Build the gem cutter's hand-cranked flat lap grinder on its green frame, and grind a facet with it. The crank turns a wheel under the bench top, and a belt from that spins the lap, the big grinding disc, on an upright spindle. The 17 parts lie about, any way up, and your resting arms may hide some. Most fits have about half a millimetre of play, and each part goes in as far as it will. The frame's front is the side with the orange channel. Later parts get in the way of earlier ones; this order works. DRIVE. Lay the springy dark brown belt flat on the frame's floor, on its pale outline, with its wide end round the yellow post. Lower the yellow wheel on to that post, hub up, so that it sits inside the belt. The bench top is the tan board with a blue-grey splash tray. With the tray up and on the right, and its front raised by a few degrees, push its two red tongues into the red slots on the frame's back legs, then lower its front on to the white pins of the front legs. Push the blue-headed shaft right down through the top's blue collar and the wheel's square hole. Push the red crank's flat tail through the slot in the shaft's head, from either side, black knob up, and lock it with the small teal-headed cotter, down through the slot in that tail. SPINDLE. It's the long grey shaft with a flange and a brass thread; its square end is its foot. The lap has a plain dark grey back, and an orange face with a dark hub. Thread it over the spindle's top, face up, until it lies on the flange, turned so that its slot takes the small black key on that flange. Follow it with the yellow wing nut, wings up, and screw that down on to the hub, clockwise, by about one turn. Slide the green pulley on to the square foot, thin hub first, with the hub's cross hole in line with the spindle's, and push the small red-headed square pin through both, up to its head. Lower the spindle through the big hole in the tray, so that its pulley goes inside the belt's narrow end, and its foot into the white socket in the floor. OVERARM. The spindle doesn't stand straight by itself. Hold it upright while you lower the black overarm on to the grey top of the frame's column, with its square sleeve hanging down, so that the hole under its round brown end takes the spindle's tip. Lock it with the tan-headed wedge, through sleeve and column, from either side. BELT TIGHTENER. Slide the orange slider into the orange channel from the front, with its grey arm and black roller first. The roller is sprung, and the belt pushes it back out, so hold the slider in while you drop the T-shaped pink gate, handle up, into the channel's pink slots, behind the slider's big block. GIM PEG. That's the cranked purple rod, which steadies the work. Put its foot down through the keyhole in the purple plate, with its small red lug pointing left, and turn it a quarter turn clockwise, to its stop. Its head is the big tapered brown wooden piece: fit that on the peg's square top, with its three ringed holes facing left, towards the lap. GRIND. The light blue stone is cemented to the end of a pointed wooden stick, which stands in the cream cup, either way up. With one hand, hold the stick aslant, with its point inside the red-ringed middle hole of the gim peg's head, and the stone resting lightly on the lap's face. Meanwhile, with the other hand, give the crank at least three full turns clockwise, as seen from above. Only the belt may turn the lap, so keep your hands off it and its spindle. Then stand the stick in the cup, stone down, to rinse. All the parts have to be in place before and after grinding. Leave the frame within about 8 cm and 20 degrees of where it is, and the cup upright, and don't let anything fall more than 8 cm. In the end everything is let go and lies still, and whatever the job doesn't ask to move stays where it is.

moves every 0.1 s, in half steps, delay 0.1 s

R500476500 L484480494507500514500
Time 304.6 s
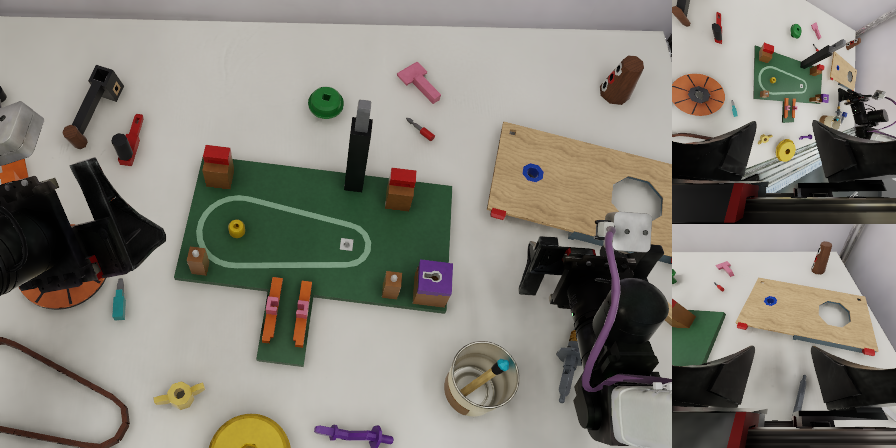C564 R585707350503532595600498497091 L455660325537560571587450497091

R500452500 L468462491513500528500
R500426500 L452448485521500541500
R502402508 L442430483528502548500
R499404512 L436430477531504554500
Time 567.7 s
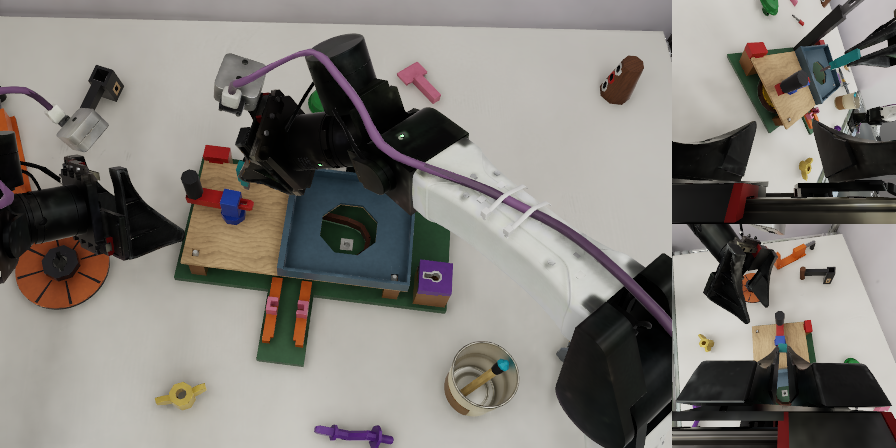C564 R479676358419556518519496598012 L455695346576543548564439453091

R490516493494490506490
R491516492494490506490
R490516493494490506490
R493516493495492504490
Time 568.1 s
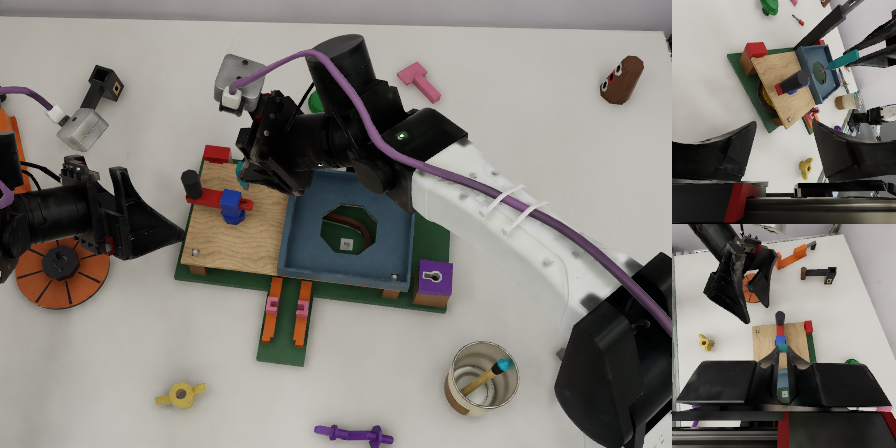C564 R479677358418555516518497598012 L455695346576543548564439453091

R494512494496494502490
R497506493
R498498496
hold
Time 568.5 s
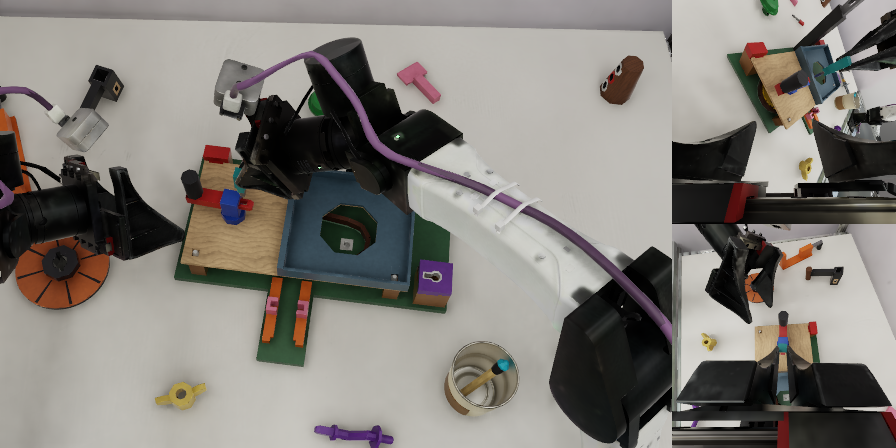C564 R478679357417555513515499599012 L455695346576543548564439453091

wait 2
R499504502
R496510502499500497490
R494516501499500494490
R493518503
R494512501
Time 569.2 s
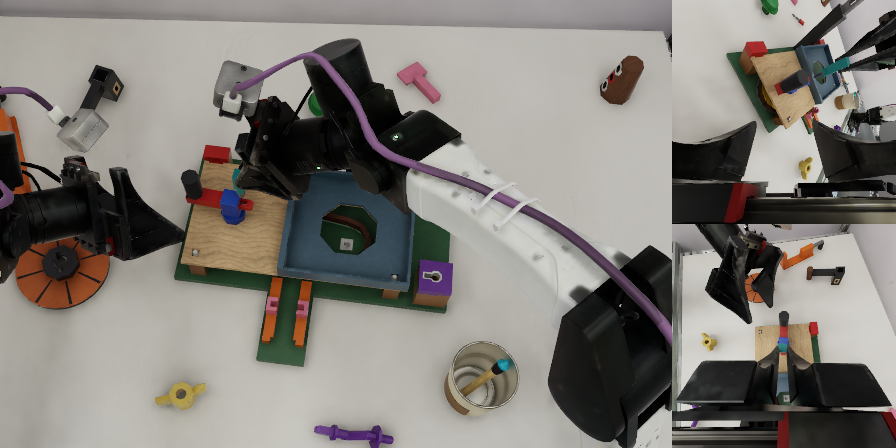C564 R478681357418556512515500599012 L455695346576543548564439453091

R498502503
R498494503
R498492503
R499492504
R499492504
R499492504
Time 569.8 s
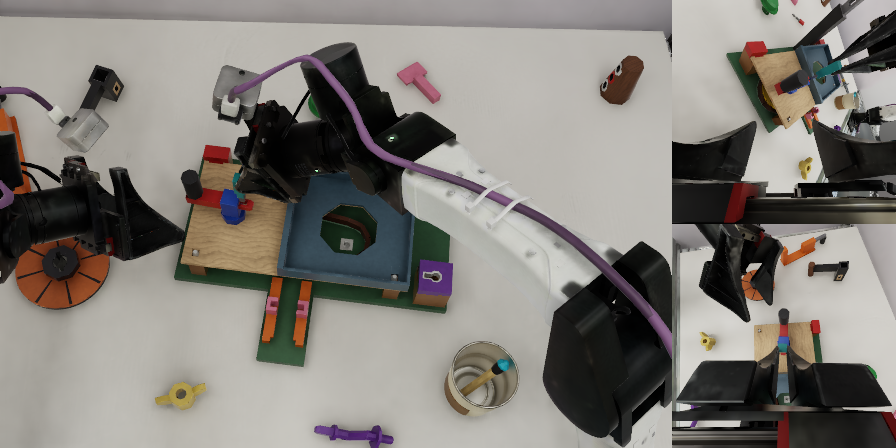C564 R478682357418556512515501599012 L455695346576543548564439453091

R499492504
hold
hold
R499504497
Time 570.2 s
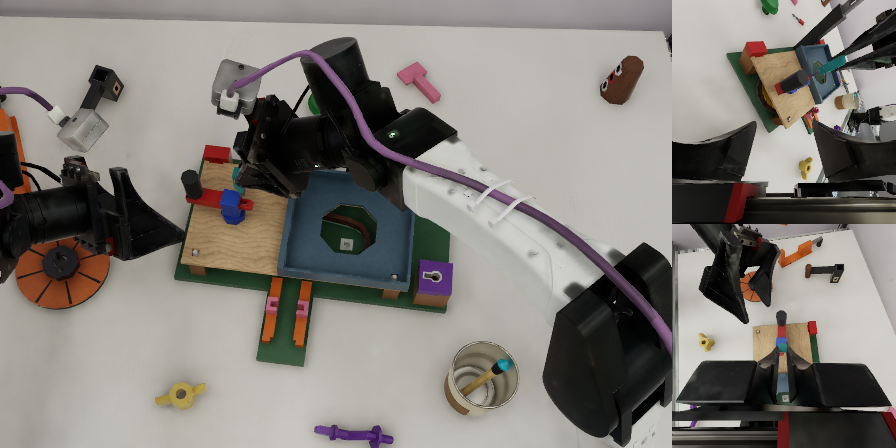C564 R478680358418556514516500599012 L455695346576543548564439453091

R499504497
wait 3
R496502495
R494502494
R494502494
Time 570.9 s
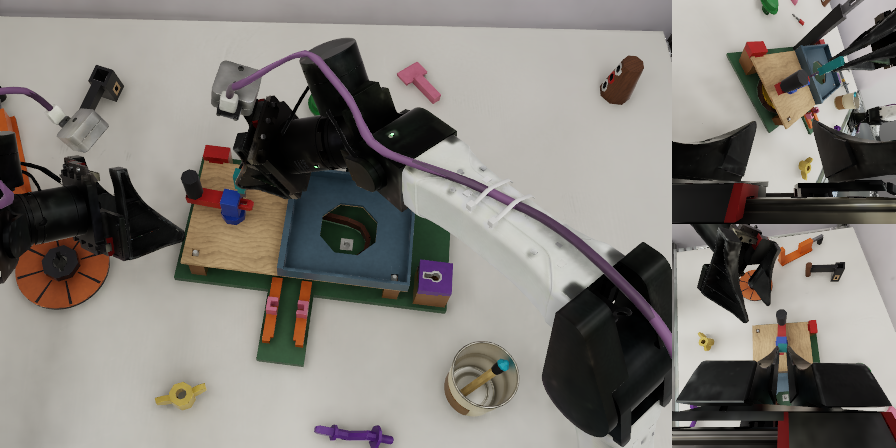C564 R478681358419557513516500599012 L455695346576543548564439453091

R497502498
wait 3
R500504500
R500508500
R502510501498500499490
R502514501
R502514501
R500512500
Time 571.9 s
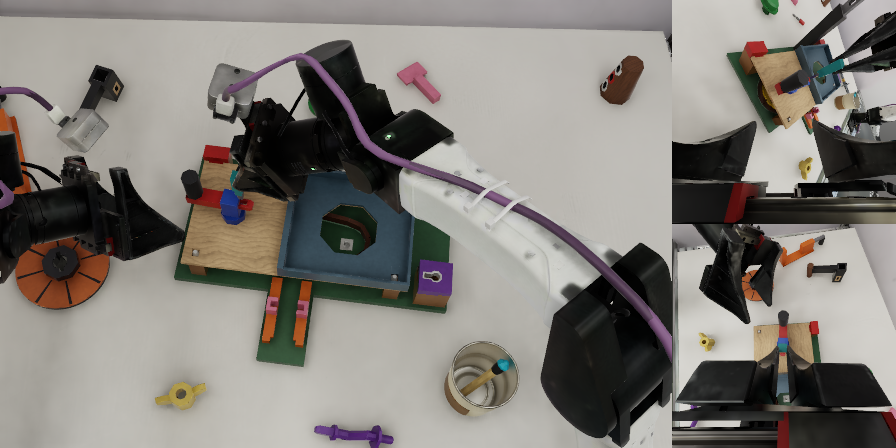C564 R477681357419557513515500599012 L455695346576543548564439453091

R502510501
R502508501
R502508501
R502508501
R502508501
R502506501
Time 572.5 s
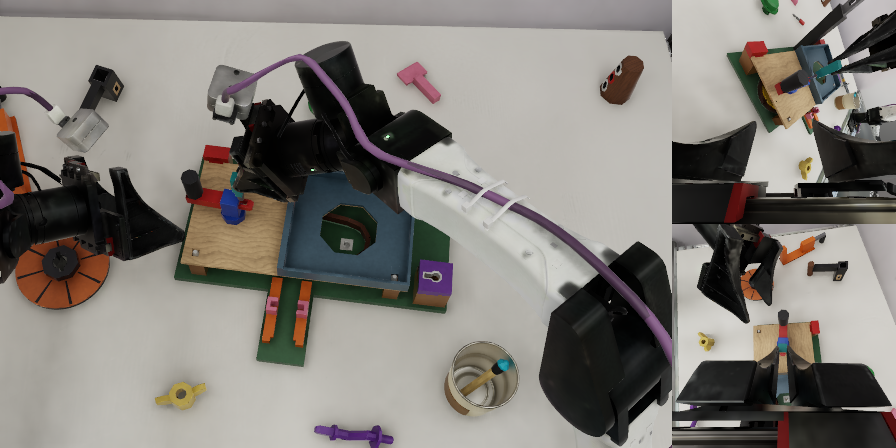C564 R477682357419557513515500599012 L455695346576543548564439453091

R502504501
hold
hold
hold
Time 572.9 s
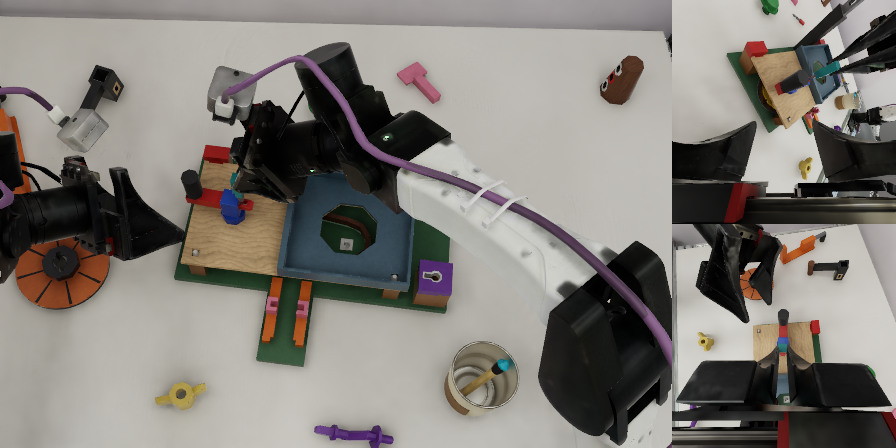C564 R477682357419557513515500599012 L455695346576543548564439453091

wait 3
R502504501
R503508502501502503490
R503512502
R502514501
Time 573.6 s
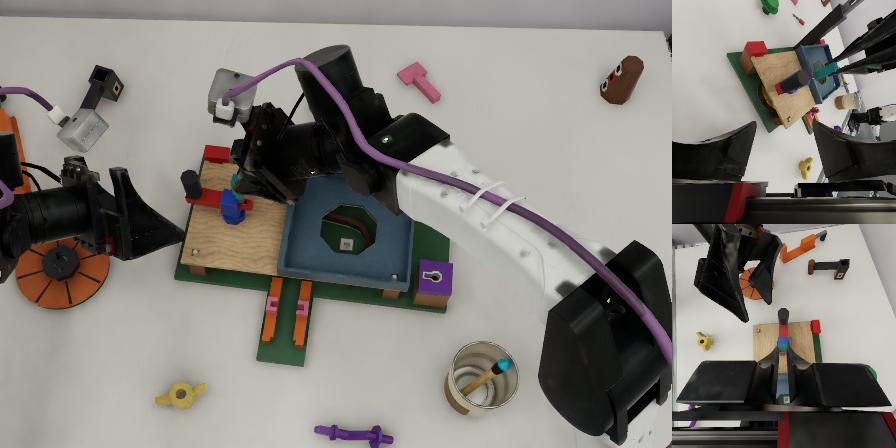C564 R477685357419558512515501599012 L455695346576543548564439453091

R501502503
R501502503
R501504503
R501504503
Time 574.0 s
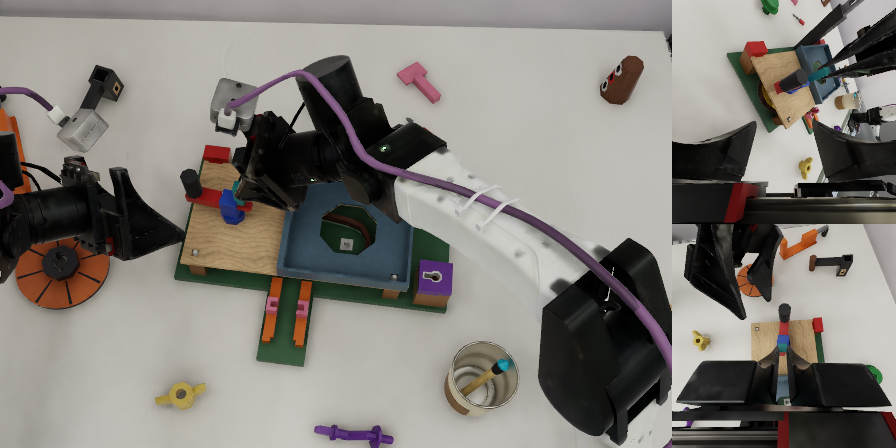C564 R477687357419557513516500599012 L455695346576543548564439453091

R501506503
R501510503
R501510503
R502506501
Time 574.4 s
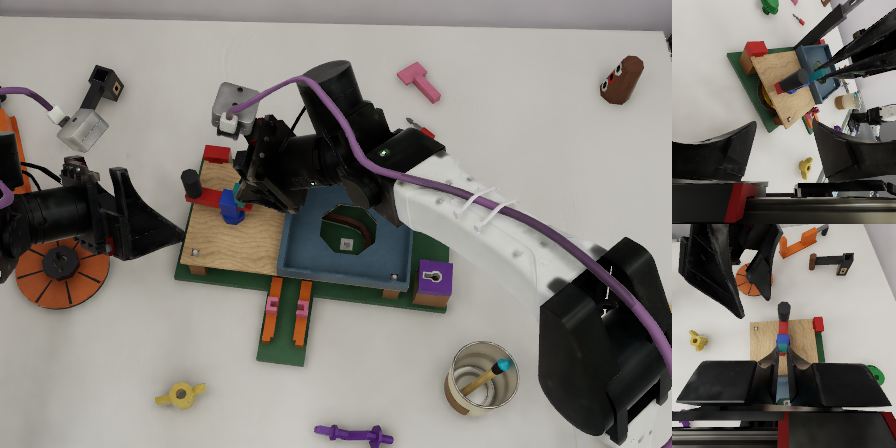C564 R477688357419557513516500599012 L455695346576543548564439453091

R500506500
R500500500500500500490
R500500500
hold
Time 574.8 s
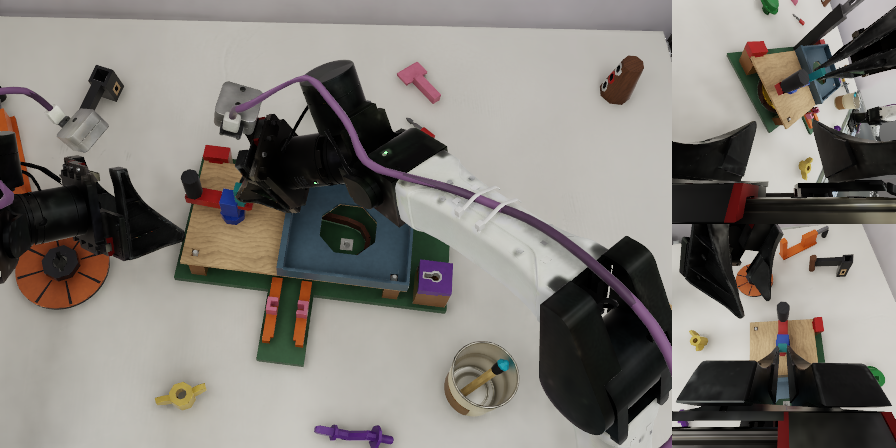C564 R477688357418556513515500599012 L455695346576543548564439453091

hold
R502500501500500500524
R502500501500500500524
R502500501500500500522
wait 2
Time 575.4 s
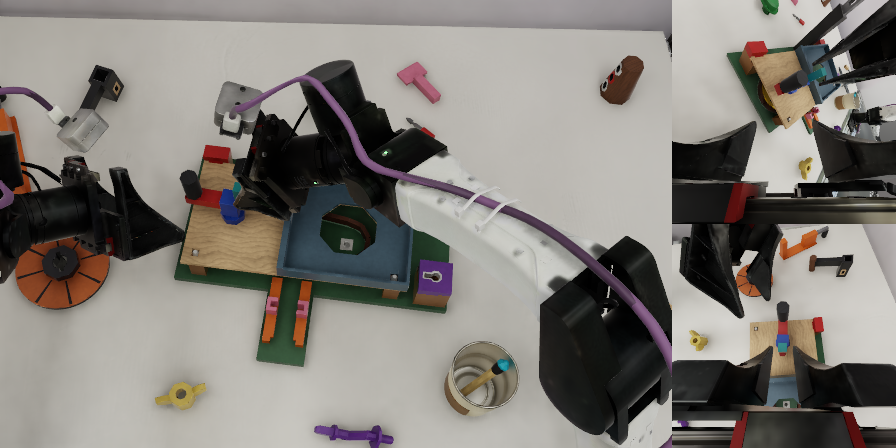C564 R477688357418556513515500599033 L455695346576543548564439453091

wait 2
R501498498
R504498498
R504498498
R504496498
R501494498
R501492498
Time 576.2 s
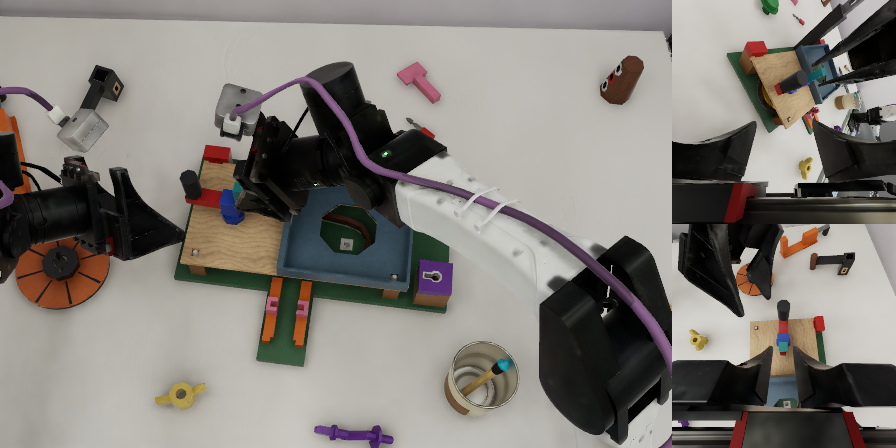C564 R478689357418556512515500599034 L455695346576543548564439453091

R501492498
R501492498
R501492498
R501492498
R501492498
R501492498
R501494498
R501494498
R501494498
R501494498
R501494498
R501494498
R501494498
R501494498
R501494498
R501494498
R500494500
R500494500
R500494500
R500494500
R500494500
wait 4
R519488496
R540476493
R568472492497512498506
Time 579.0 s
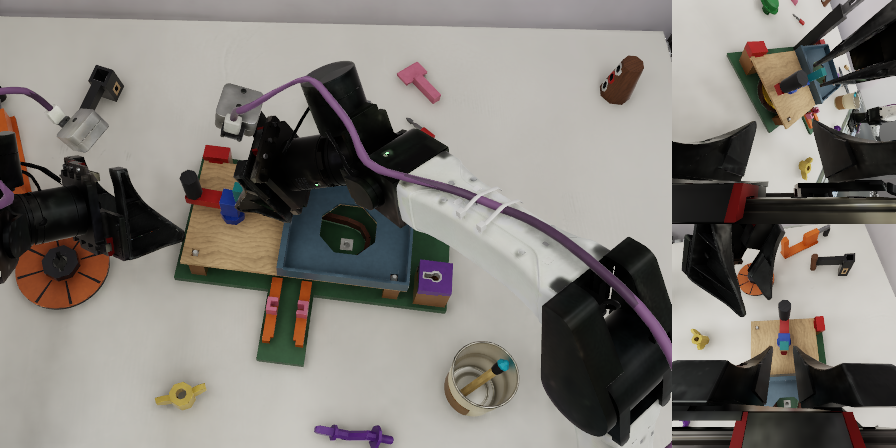C564 R479687356418556512515500599034 L455695346576543548564439453091

R587472493494522494506
R574484494493522493505
R577500493491532489500
R583516495486540486500
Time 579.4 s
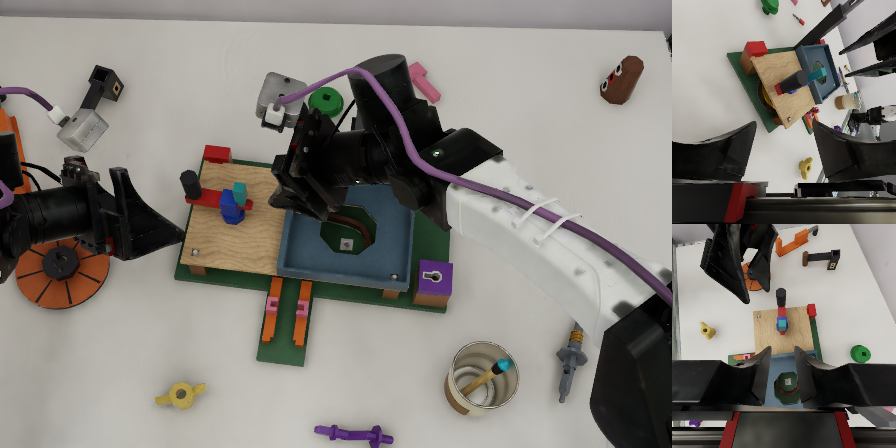C564 R490679355419556518522499598038 L455695346576543548564439453091

R573530496486538486500
R581524501484544487500
R585520502486548488500
R574524501488542489500
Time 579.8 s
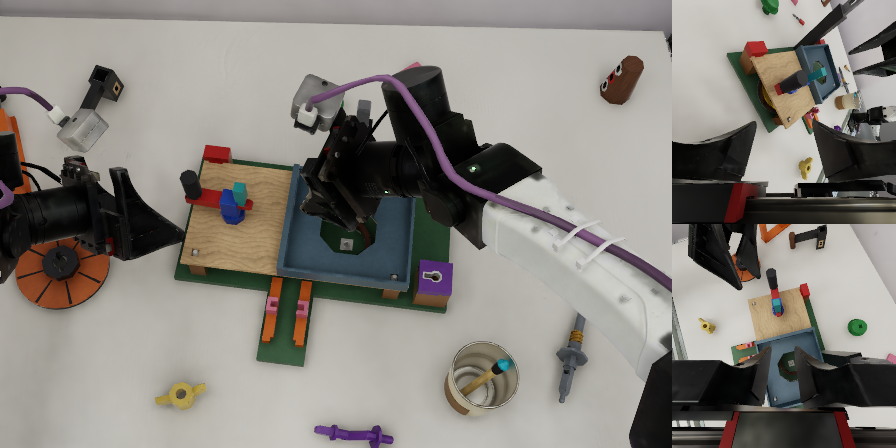C564 R502681352426561528538504593038 L455695346576543548564439453091

R580524498488546489500
R583524498491550489500
R573530496489544491500
R580528496491548492500
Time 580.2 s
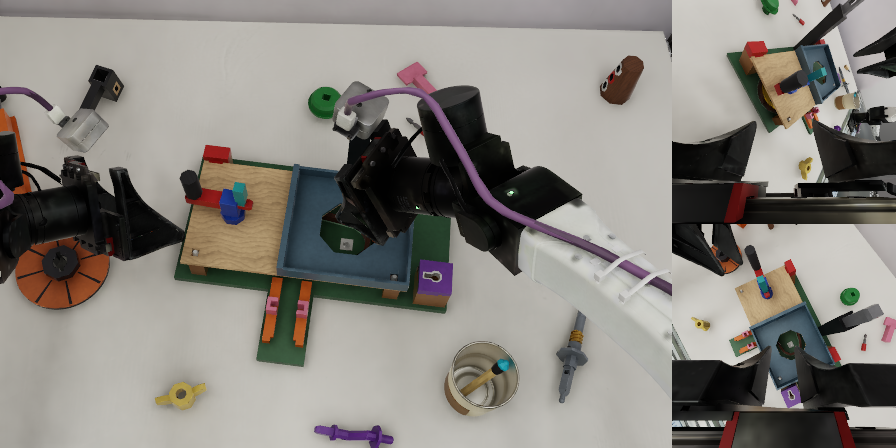C564 R512682350433565536552505585038 L455695346576543548564439453091

R584526496491550492500
R575530495491544492500
R580528496494548491500
R583530491494550491500
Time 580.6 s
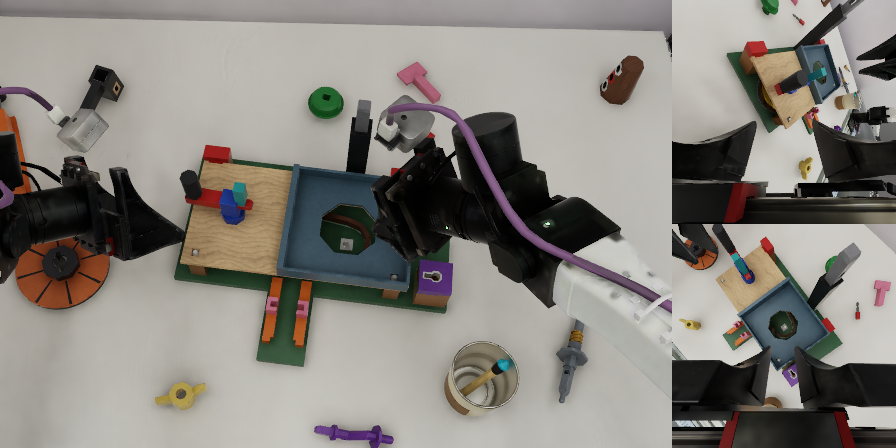C564 R524682347444568547568506573038 L455695346576543548564439453091

R577536489493546493500
R583536488493548493500
R586536490494550494500
R577538489493546493500
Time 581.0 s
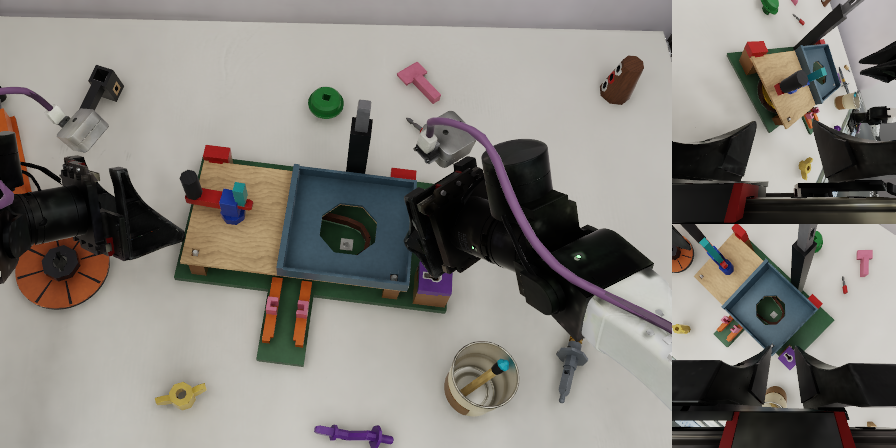C564 R533685343453570554579506561038 L455695346576543548564439453091

R582540485496550492500
R583538483497552493500
R579540483497548493500
R583540483497550493500
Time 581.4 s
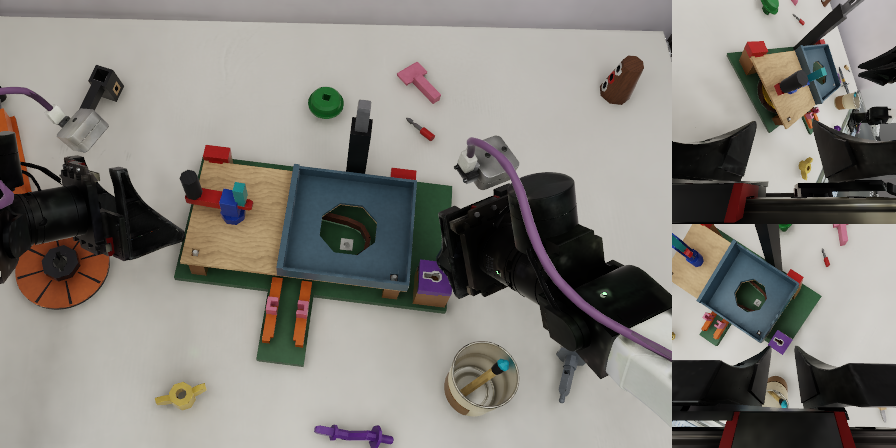C564 R544689338465572560589505545038 L455695346576543548564439453091

R586540483499552494500
R579542483497548493500
R582544478500550493500
R584542479502552494500
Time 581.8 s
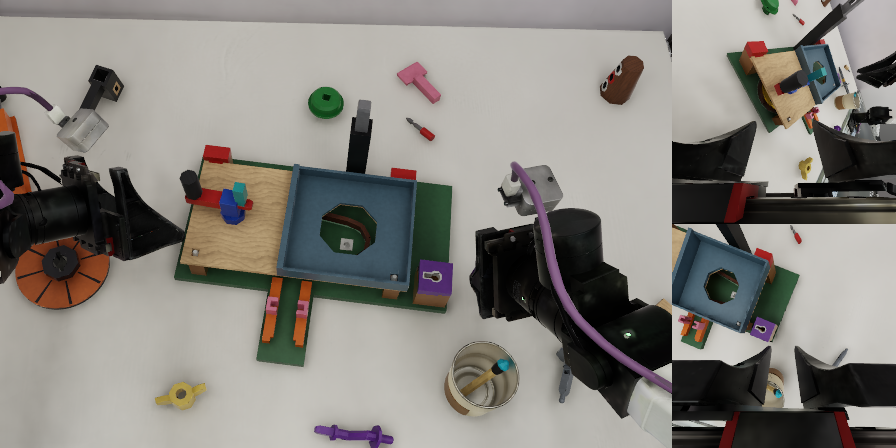C564 R554692333478572566596505528038 L455695346576543548564439453091

R577544479500548493500
R582544478502550494500
R583544476504552493500
R578544477503548492500
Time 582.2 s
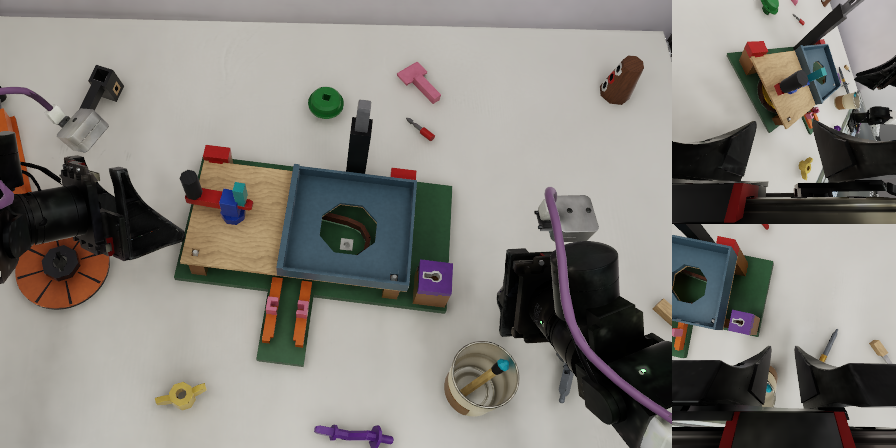C564 R565698327492572569600503507038 L455695346576543548564439453091

R580542477504550493500
R575538481507550493500
R577542479506548494500
R558530488504538493500
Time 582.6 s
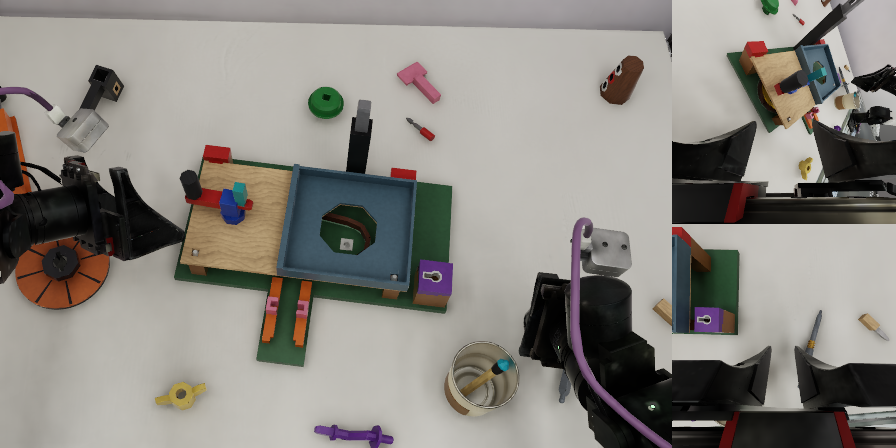C564 R573703322504571571600502491038 L455695346576543548564439453091

R551524496506534494500
R543522500507530493500
R545528497506530494500
R543522497506528494500
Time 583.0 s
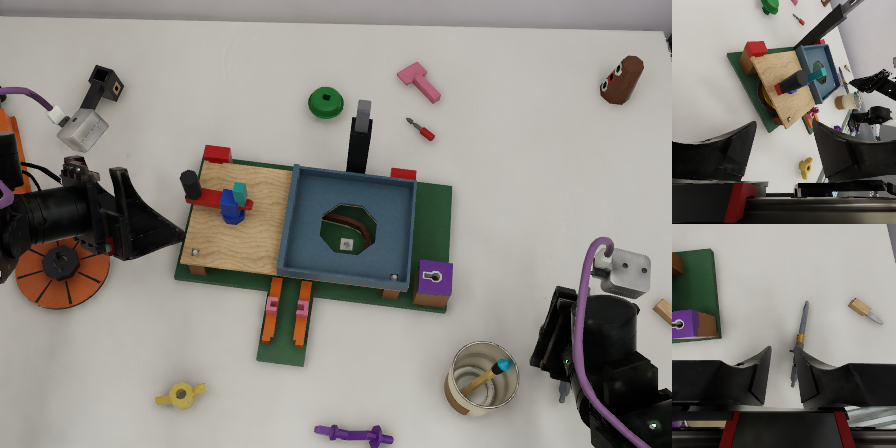C564 R579706320513569571598502480038 L455695346576543548564439453091

R540516501506526494500
R535514502506524494500
R533514501504522493500
R533516501504522493500
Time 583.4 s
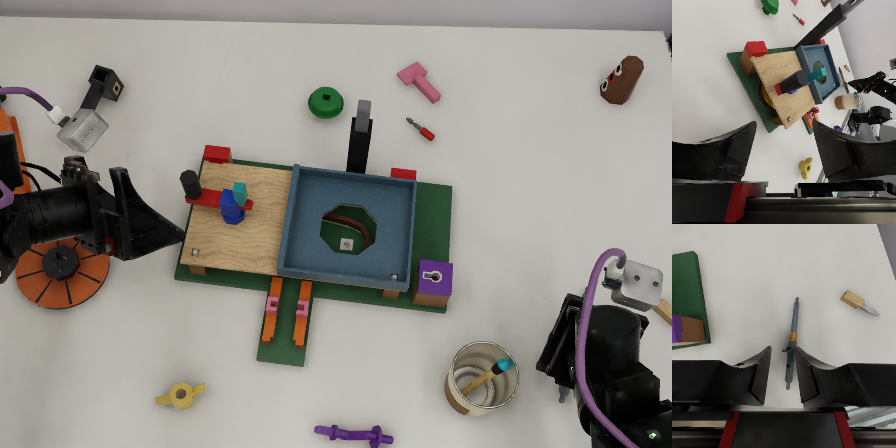C564 R582709318518568571596502473038 L455695346576543548564439453091

R533516501504522493500
R531514501504518493500
R525510502502516494500
R521506504502514494500
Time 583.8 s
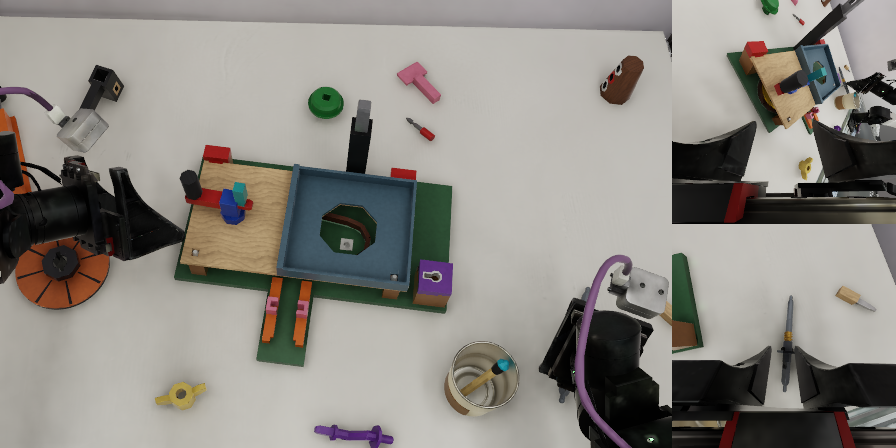C564 R584710318521567571595502469038 L455695346576543548564439453091

R518504505502512494500
R518504505502512494500
R518504505502512494500
R517506504502512494500
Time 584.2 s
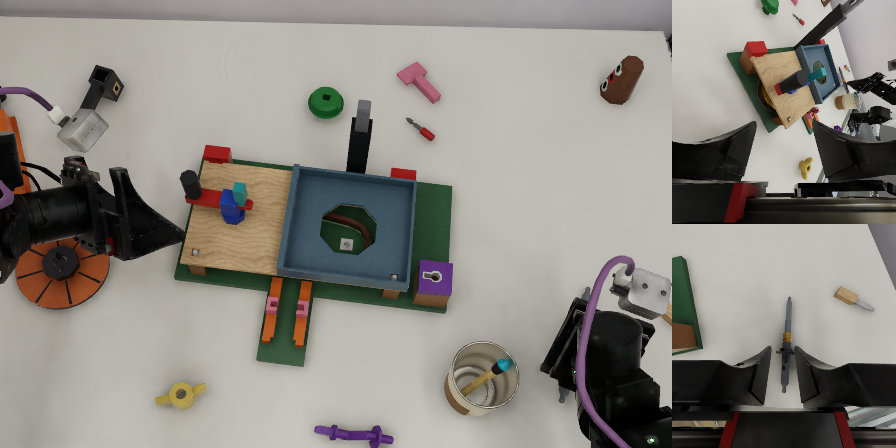C564 R585710318522567571595502468038 L455695346576543548564439453091

R513506502501508496500
R508504498
hold
hold
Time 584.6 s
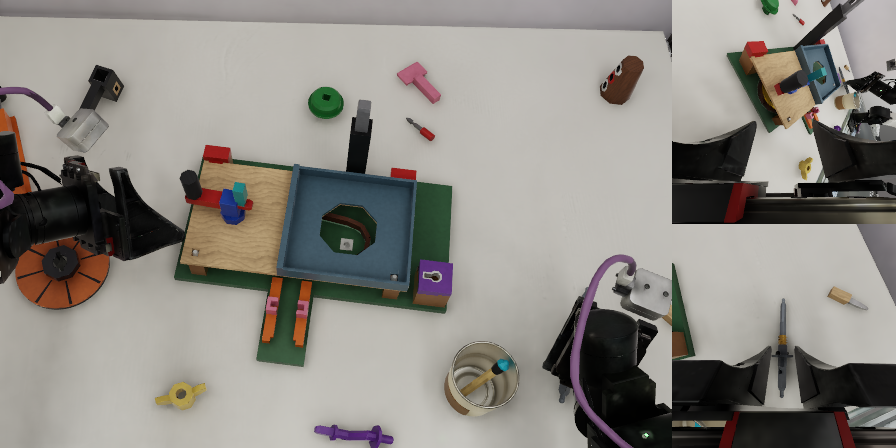C564 R587711318527566570593500464038 L455695346576543548564439453091

hold
hold
R502506508487498506496
R506514521473498511500
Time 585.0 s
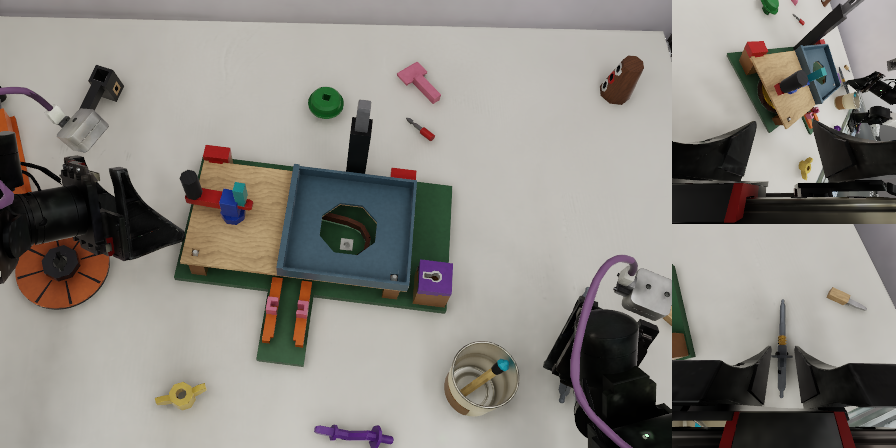C564 R587711318527566570593500463038 L455695346576543548564439453091

R506518531463496516500
R497512541461490519500
R489510538472486517500
R486510529481484514500
